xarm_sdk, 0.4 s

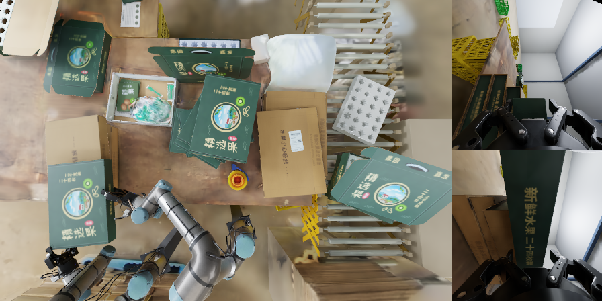R 543 298 263, 66 75 0, 1 0 100, 88. L 366 631 263, 98 19 0, 0 0 100, 87. Camera 448 -354 1225, 8 -3 -100, -34 -94 0
right.set_servo_cartesian([543.1, 298.5, 263.5, 90.0, -0.4, 138.6])
right.set_gripper_position(850)
left.set_servo_cartesian([366.2, 631.4, 262.8, 90.3, -0.1, 100.9])
left.set_gripper_position(846)

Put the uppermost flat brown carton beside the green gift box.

right.set_servo_cartesian([514.3, 173.1, 344.3, 90.3, -0.3, 152.5])
right.set_gripper_position(847)
left.set_servo_cartesian([375.6, 674.5, 261.8, 90.5, 0.0, 100.9])
left.set_gripper_position(850)
